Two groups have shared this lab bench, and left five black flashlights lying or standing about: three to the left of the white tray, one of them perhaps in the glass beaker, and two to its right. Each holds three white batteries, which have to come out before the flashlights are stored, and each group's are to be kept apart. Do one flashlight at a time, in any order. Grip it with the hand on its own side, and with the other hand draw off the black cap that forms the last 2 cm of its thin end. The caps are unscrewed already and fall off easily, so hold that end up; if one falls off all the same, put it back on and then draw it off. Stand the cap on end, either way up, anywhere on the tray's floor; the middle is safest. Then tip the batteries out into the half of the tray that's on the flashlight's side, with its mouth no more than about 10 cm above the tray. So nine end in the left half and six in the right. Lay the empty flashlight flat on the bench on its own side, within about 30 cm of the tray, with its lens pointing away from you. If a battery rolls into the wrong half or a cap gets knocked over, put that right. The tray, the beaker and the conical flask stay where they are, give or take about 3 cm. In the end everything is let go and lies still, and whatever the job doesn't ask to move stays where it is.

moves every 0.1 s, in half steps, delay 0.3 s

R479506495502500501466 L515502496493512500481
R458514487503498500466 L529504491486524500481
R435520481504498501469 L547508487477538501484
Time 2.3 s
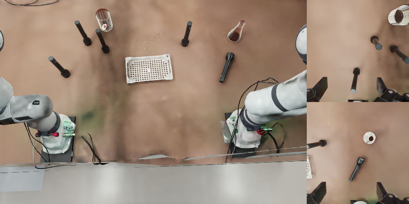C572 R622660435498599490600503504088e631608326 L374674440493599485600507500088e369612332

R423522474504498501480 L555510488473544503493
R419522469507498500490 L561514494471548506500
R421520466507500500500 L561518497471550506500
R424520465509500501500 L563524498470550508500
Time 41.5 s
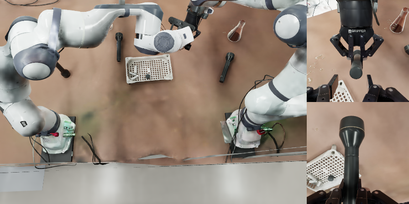C572 R548735410476585454589500454022e624621353 L540714399528578556589501454055e413627332

L525514510
L521504505
L516500504
L514500505
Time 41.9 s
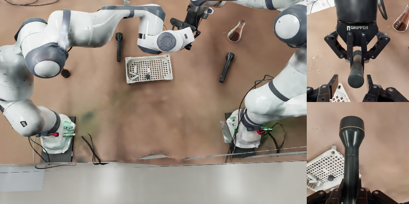C572 R548735410476585454589500454022e624621353 L542721403527579555589501455055e417632335

L512504504
L509506504498502499460
L508506503500502500460
L503500500500502500460
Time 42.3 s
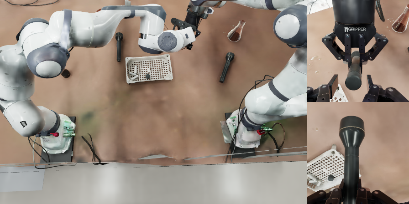C572 R548735410476585454589500454022e624621353 L543720403528579555589501454055e417632335

L499494494500502500460
L491474481500502500468
L484456471500502500473
L466462458491492506473
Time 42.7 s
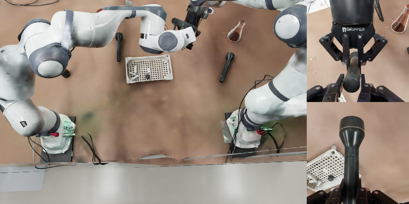C572 R548735410476585454589500454022e624621353 L544721403529579555589500454028e418633336

L449468448480482510473
R499506502511494495490 L430492443472474515490
R503514507519486491490 L416520442467472518490
R504520508528478488490 L410546450466472517490
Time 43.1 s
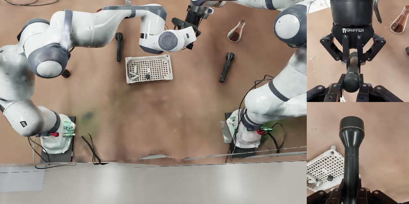C572 R548735410476585453589499454022e624621353 L544720402528579554590499456028e417632335

R504524508534474487490 L405562457464472516490
R508526506538472488490 L408568461465472514490
R511524505541470488490 L410570460465472512490
R516520504543470489490 L416572459466472510490
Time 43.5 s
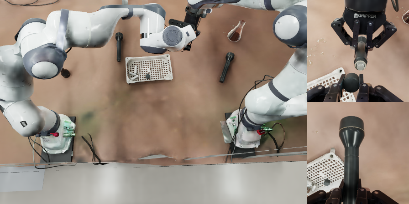C572 R548737411483589458592499460022e623621352 L537722396516587546595499468028e416631334

R519518504544468490490 L423574457464472509490
R521518505543468492490 L425576456465472507490
R524516505542468493490 L428576456465472507490
R524516505543468494490 L430576457467472505490
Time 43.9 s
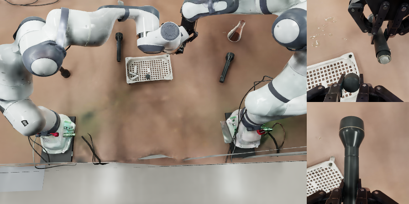C572 R548742413493596473596499473022e620619349 L527733394508594533598499480028e415631336

R524516505542468496490 L433574457468472504490
R522508504531476498490 L448550463476478502490
R520504502528480498490 L455544463479482502490
R520500507527482500490 L464536464480484500490
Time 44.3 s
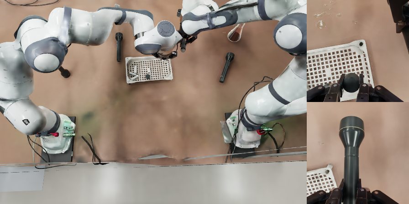C572 R549746414499600492599500488022e619617345 L519745391502598520600500492028e414633340

R517500507527482500490 L465536463481484499490
R515500503523484499490 L470530466482486497490
R514498500520488500490 L472526467484486498490
R512494501517492500490 L475520470486488500490
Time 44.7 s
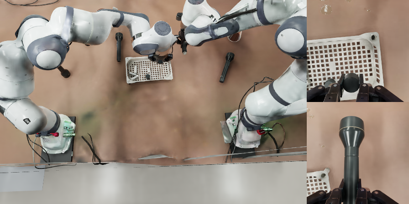C572 R550749415500600506600500500022e619615341 L514753389499599511600501500028e413635343

R509492501516494502490 L478516469488488499490
R509490501514494500490 L479514470488490499490
R507490500514494500490 L479514470488490499490
R507492500514494500490 L479514470488490499490
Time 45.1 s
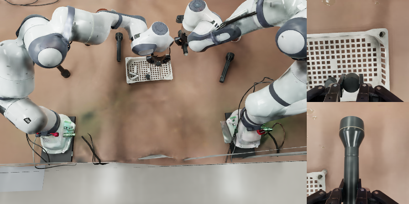C572 R551750415500599511600500505022e619615340 L511757388499600507600501504028e413636345

R507492500513496502490 L481512472488490499490
R507490500510498503490 L483506473490492497490
R507488500509498501490 L484500474491494499490
R506486499507500500490 L486496475491494499490
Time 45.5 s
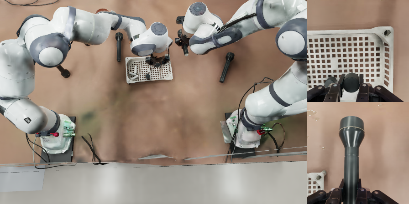C572 R551750415499599515600500508022e619614339 L510760388499600504600501506028e413637346

R504486501507500500490 L487494473493494500490
R503486500507500500490 L487494473493496500490
R504488498506500502490 L487494473493496500490
R504492498 L486494478496496499490
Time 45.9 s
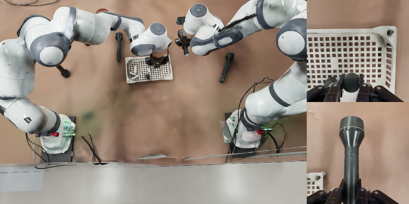C572 R552751415499599517600500509022e619614339 L510761388499600503600500508028e413637347

R504496498 L487494488
L489492495
L492490497
L496490499
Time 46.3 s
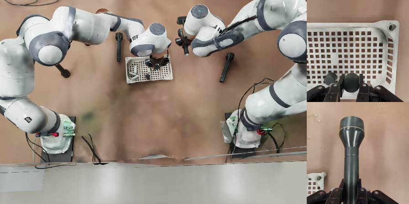C572 R552749415498598520600500509022e619613337 L510762385500600500600500509028e412637347

R497504500 L498494499
R497502500
R497502500
R497502500 L502504501
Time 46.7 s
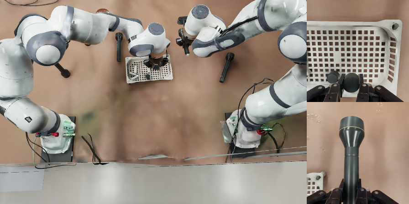C572 R552749415498598520600500509022e619613336 L508761384500600500600500510028e411636346

R497502500 L503504502
R497502500 L502502504
R497502500 L502502504
R497502500 L502502504
R497502500 L503502502
R497502500 L503502502
R497502500 L503502502
R497502500 L502502504
R497502500 L503502502
R496502502 L503502502
R496502502 L504502501
L504502501
L504502501
L504502501
L504502501
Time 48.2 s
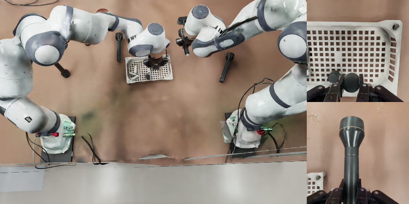C572 R552749415498598520600500509022e619613336 L508760384500600500600500510028e411635346

L503502500
hold
hold
hold
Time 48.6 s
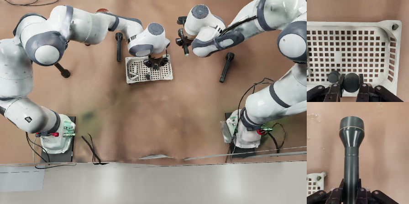C572 R552749415498598520600500509022e619613337 L508760384500600500600500510028e411635346

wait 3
L497524500
L496548502
L496566502
L498574503
L499564504
L501550506
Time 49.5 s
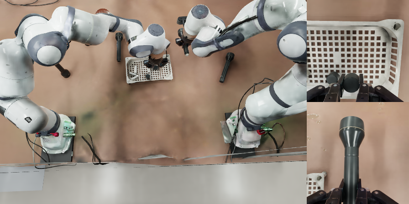C572 R552749415498598520600500509022e619613337 L508764384500600500600500510028e412637347

L503528507
L504510508
L504500508
L504496508
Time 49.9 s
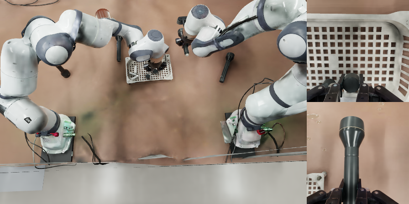C572 R552749415498598520600500509022e619613337 L507773384500600498600500510028e414641349

L503498507504500501514
L498500506504500501512
L499478504502500501512
L499454502502500501505
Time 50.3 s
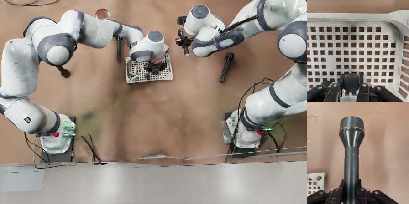C572 R552749415498598520600500509022e619613337 L508774384500600499600500510028e415642349

R488500499503500500490 L486428500500500500507
R472502497 L469406492500500503507
R459504495507500500490 L452392488498500503505
R462504498506500499490 L448412483
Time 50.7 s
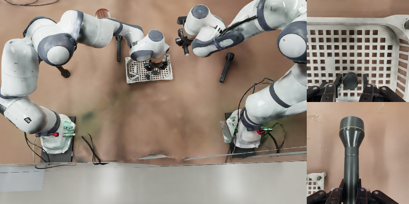C572 R552749415498598520600500509022e619613337 L509773385501600500600499510041e415641349

R448508497510502500490 L425438481486508502522
R434510499512502501490 L405460478476518502522
R421516500516504502490 L386474480469526502519
R414520500516504502490 L376476485466530503510
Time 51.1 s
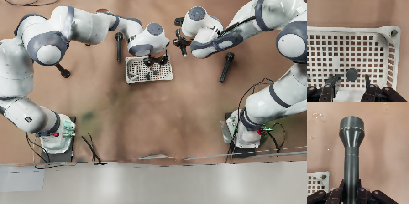C572 R548749414498598521599500511022e617614338 L508760387501600502599498511049e410636347

R410526502518504503490 L376472485464530502500
R412530503518502503490 L381466481464532502500
R413536504520502502490 L386462477466532503500
R415540505523504502490 L388460474466532503500
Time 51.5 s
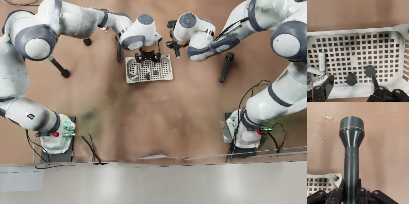C572 R537750413497596528599500510022e614616340 L495758388500599490600500501069e403631348

R418544505528504503490 L391460473468532504500
R419548503532504503490 L393460475468530504500
R435544505534502504490 L394460476468530504500
R450538504535502503490 L396458477466530503500
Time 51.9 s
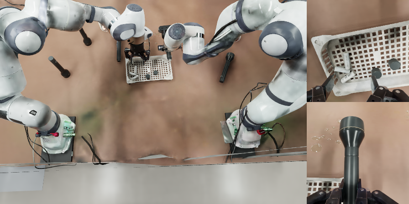C572 R526755412496593537599500511022e607620344 L480755390496597475599501487069e395629351

R471524506532502503490 L399456479466530503500
R483512507531502505490 L402456482465528504500
R494502505528502505490 L406454484467528505500
R502496504526500504490 L407456485467528505500
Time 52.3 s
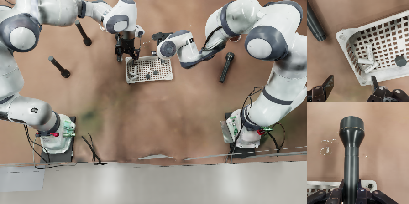C572 R517760411496586551599499510022e598625345 L464752390487592464597503474069e390628352

R507494500524500505490 L408458488468528504500
R513492495522500504490 L405464491468528507500
R520490490522500504490 L402466496470530508500
R524486488523500502490 L401468498470530508500
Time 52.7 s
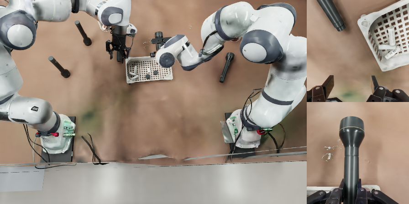C572 R516761413495578562600499509022e595626344 L450747390478586454593503463069e387628353

R523478485528498503490 L404470497470530508500
R524468483529498504490 L404472497469528509500
R521456481534498504490 L404472497469528509500
R521446478535498506490 L404474497469528509500
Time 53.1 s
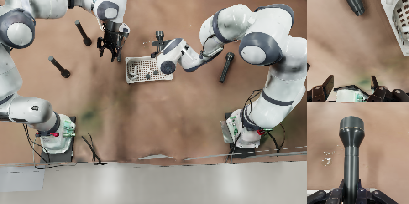C572 R517760414495571570600499508022e593626342 L436743390467578447587504451069e385629354

R518436478533496506490 L404474497467528511500
R514430481528496505490 L405474496469526512500
R528446495503498502490 L405474496469526512500
R543464509482498502490 L405474496469526512500
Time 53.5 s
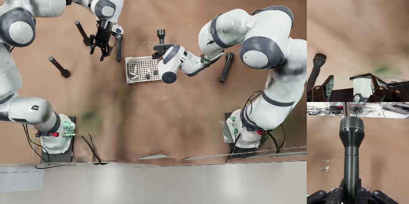C572 R518756413495559581600499507022e593624339 L421740391455569444581505441069e384630356

R563486525461500499490 L401476493469526512500
R578502536448502497490 L401476490471526513500
R582520539444502496490 L403480487471526513500
R576532535445500498490 L404482483472524515500
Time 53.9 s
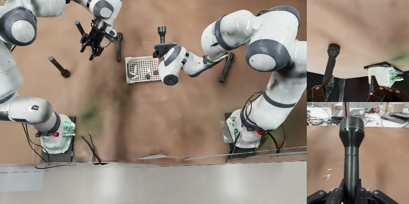C572 R520749414494556582600500507022e596621336 L407738392442559443573505431069e383632357

R561550529448498500490 L410486477473522513500
R550564523453498501490 L414488475475522511500
R533582516460498501490 L424490475476520510500
R521598512466498503490 L431490473476518510500
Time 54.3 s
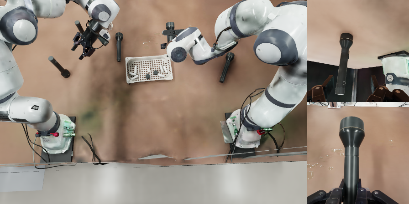C572 R533751422499576565600499503022e603619340 L393736393431548446564506423069e383633358

R505604506473496503490 L441488472480514508500
R496604502480496503490 L450490474481512506500
R490588500488496503490 L463488476483508503500
R487570498492496504490 L474486479484506501500
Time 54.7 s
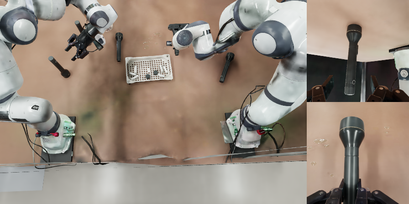C572 R541760426501587549600498502022e606622346 L384737392423540449557505418069e382633359

R487544498495496504490 L481484482486504500500
R488526499498496503490 L484484484487504498500
R488514499 L486484482487502498500
R490508497 L486484482487502498500
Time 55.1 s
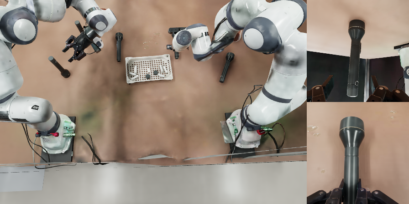C572 R542772426501590543600498502022e603628353 L380738391421536451554505416069e382633359

R491508496499496504524 L489486485490502497500
R492508494499496504524 L492488487492502497500
R496484495500496503524 L496490492
R498460496500498503515 L501490496
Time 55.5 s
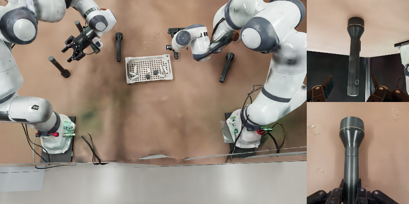C572 R541773427501590543600498502022e602629355 L379737390420534450554502416069e382633359

R499458494500500500506 L502494497
R502444494 L504496498
R507440487
R512440484
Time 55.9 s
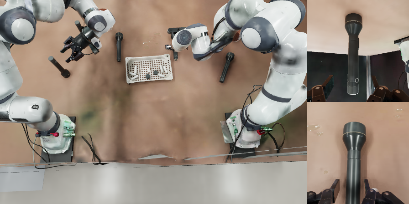C572 R540772427498590543600500504046e602629354 L378736389420534450553499415069e381632358

R518446481 L501504498
R526454481 L500504500
R527462480497502493500 L502504501
R527468480497502493500 L502504501
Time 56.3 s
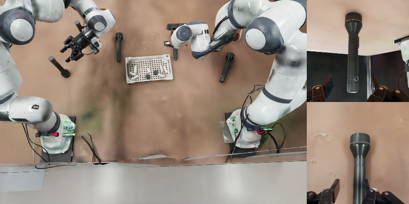C572 R537765429496590544600502505046e604626352 L378735389420534451552500415069e381631357

R527470480496502495500 L503504500
R525470479496504495500 L503504500
R526470481496504495500 L503504500
R526476481499502494500 L503504500
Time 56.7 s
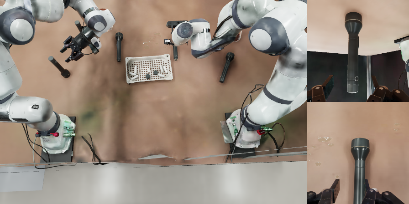C572 R537760429496590544600502505046e606624350 L378735389420534450553500415069e381631357

R524482480499502494500 L503504500
R524488480497502493500 L502504501
R524490480497502493500 L502504501
R523492482497502493500 L502504501
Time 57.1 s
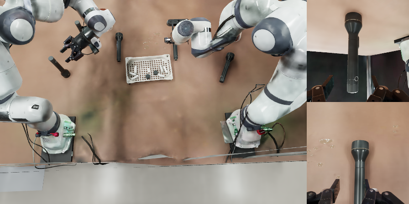C572 R537758429496590544600503505046e607622348 L378735389420534450553500415069e381631357

R523492482497504493500 L502504501
R520490485 L502504501
R514490491 L500504503
R509494494 L500504503
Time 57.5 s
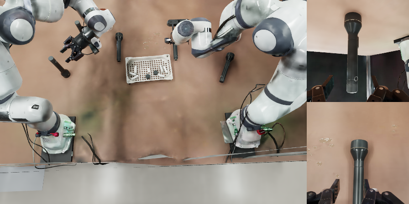C572 R538757428497590543600501505046e607622347 L378735389420534450553499415069e381631357

R504498498 L502504501
hold
R496504502
R495504504
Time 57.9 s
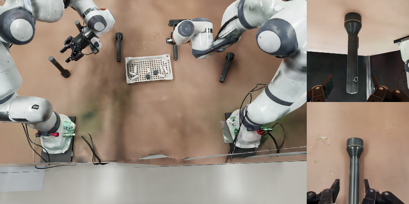C572 R541756426499590543600499504046e609620346 L378735389420534450553499415069e381631358

R495504504
R495504504
R495504504
R495504504
R495504504
R495504504
R495504504
R495504504
R496504502
R496502502
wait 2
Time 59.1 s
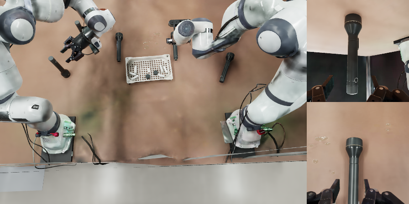C572 R540756426499590543600499503046e609620346 L378736389420534450553500415069e381632358

hold
hold
hold
R489488492502496501508 L483512493
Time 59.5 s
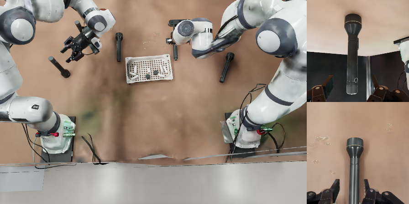C572 R540756426499590543600499504046e608621346 L378736389420534450553500415069e381632358

R475478487503492502508 L466524486
R462466480504490501506 L449538475
R458456477506488502500 L437548467
R457450474507488500500 L432550464
R461446472507490500500 L430546464
R462446470508490499500 L439536471
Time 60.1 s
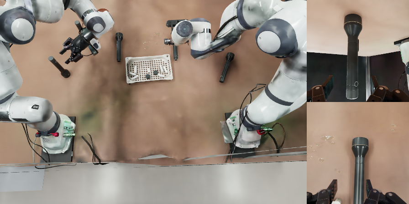C572 R536755425497590543600500507055e608620345 L376739388421534449554499416069e380632358

R465446470507492497500 L448528477503506500500
R465448470507492497500 L463516486503506500500
R465448470507492497500 L475506494504508501500
R467450471508492499500 L481500499504508501500
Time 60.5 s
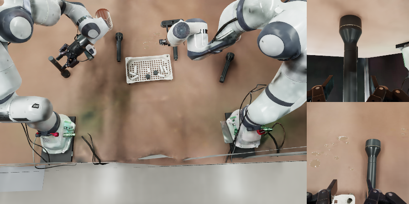C572 R528749421493589545599501513055e608619343 L368746383422533447556499417069e378632359

R467450471508492499500 L483498503503508500500
R467452471506492499500 L484498501503508500460
R464450472506492499500 L484498501503508500460
R464450472506492499500 L486496500503506500460
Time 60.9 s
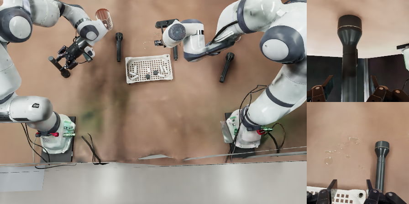C572 R521744417491588547598501518055e607618339 L366747381422533447556499417069e377632359

R464452472507492497500 L491494499501504498460
R464452472507492497500 L494492498501502498460
R464454472506492499500 L497494500501502498463
R463454473507492500500 L504468501501498498471
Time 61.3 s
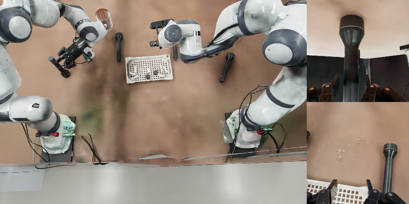C572 R514738413488587548597501523055e607617337 L365748382421533449554500416043e377632358

R463454473507494500500 L509444501501496496479
R463454473507494500500 L526422504502484494479
R463454473506494499500 L544406504503474490479
R477464481506496499500 L539422501500476493490
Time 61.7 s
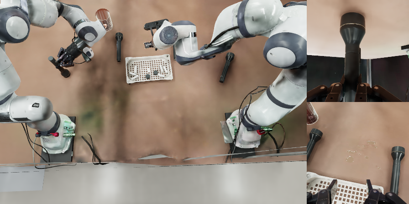C572 R505733408485586549596501528055e606616334 L364746382420535451553501415021e376629356

R476464483506496499500 L554436507501470488490
R474464481506494499500 L570450509502462487490
R466460478506494499500 L586462510503452485490
R460458474506494499500 L594468516506448485490
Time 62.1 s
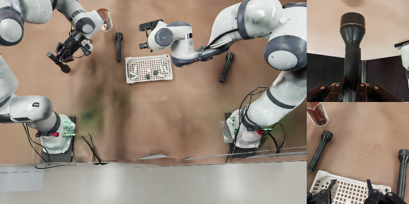C572 R500729405483585550595501531055e605616333 L368736383426540446560504420021e375625351

R457458471506492499500 L596476520508444486490
R455460473506492499500 L600482522508444489490
R454462475506492499500 L600488522508442489490
R455466477506494499500 L601494523510444490490
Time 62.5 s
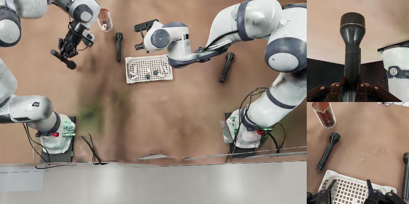C572 R494724401480584551594501534055e604616332 L379732384441550436574502433021e375623349

R452468478506494499500 L603500527510444490490
R448472477504492501500 L605506531511444491490
R444476479504492501500 L605506531513444492490
R442478481503492500500 L605508531515444493490
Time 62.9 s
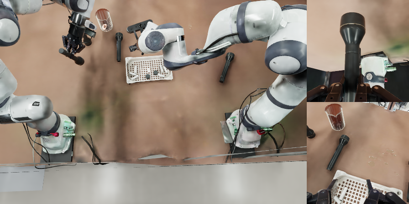C572 R487719397478582552592501538055e603616331 L391730386462558428589502454021e374623350

R441480482503492500500 L605506531513444495490
R438480483504492501500 L604502530515444496490
R437482485504492501500 L603498532517444497490
R438484487504492501500 L601498528516444499490
